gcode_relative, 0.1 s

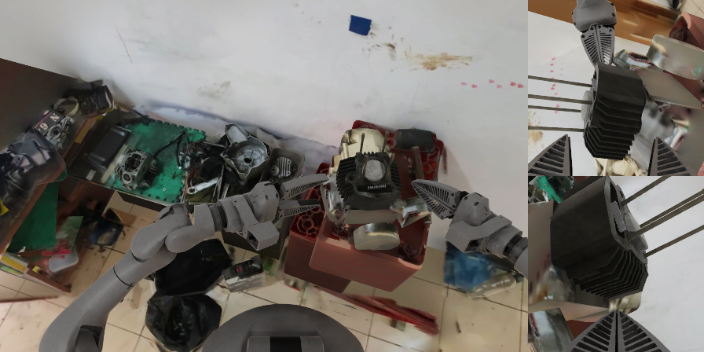R 511 -306 397, 75 56 -34, 48 -12 87, 0. L 483 -61 411, 37 -90 -22, -26 13 -96, 80. Camera 57 55 1296, 47 1 -88, 1 -100 -1

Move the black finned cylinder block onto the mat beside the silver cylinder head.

T1 G91 G1 X1.0 Y1.5 Z-0.7 A-0.6 B-0.4 C0.2 S0.0
T2 G91 G1 X1.7 Y-3.7 Z-0.8 A0.6 B-0.9 C-0.6 S81.6
